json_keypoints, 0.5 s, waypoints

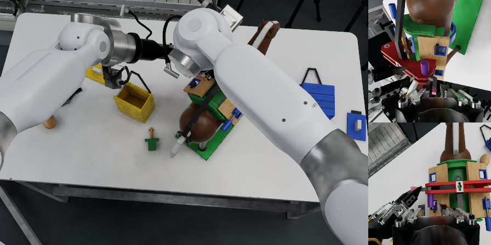R 616 -60 302, 34 0 -94, -57 -79 -21, 26. L 673 -48 271, 27 -78 -56, 45 62 -64, 21. Camera 184 -41 1081, 35 1 -94, 4 -100 0
{"right": {"points": [575.7, -60.6, 415.5, 629.2, -42.0, 307.2, 602.9, -78.4, 297.7]}, "left": {"points": [640.0, 46.0, 337.9, 682.1, -35.2, 257.6, 663.6, -60.4, 283.8]}}

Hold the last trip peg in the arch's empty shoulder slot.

{"right": {"points": [573.9, -60.1, 421.4, 628.2, -40.7, 313.6, 601.4, -78.1, 303.6]}, "left": {"points": [628.0, 92.2, 360.9, 670.4, 11.8, 279.8, 650.8, -14.4, 306.5]}}
